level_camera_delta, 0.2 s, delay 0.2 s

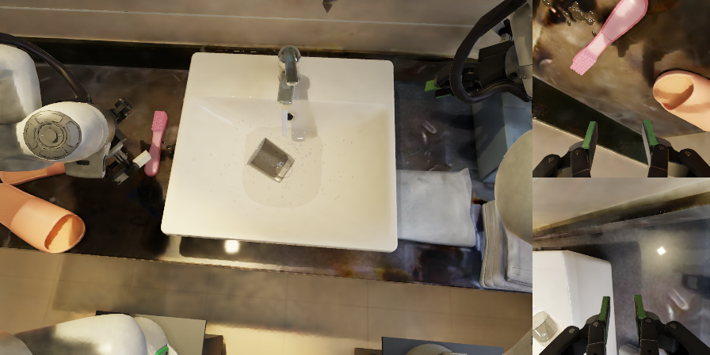R 344 792 491, -57 78 26, 80 60 -7, 32. L -367 779 414, -16 85 50, -77 21 -60, 54. Camera 918, -4 94 34, 100 4 0

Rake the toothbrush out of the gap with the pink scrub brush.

R499500500500500500501 L516535488491541510501
